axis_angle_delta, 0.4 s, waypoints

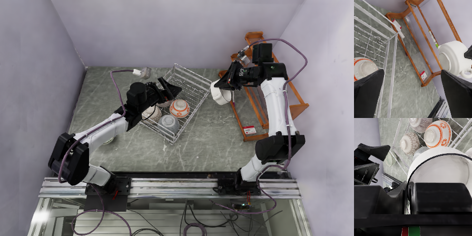R 353 -171 337, 45 65 -61, 2 -69 -72, 5. L 360 20 283, 77 -64 -9, -37 -56 74, 91. Camera -189 29 957, 52 -4 -86, 0 -100 4

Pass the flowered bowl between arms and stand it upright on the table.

right position: -0.1 -3.8 -5.8; rotation: -0.99 0.15 0.00 18.5; gripper: 0.0
left position: 1.8 -1.3 -3.9; rotation: 0.96 0.04 -0.27 25.8; gripper: 9.1
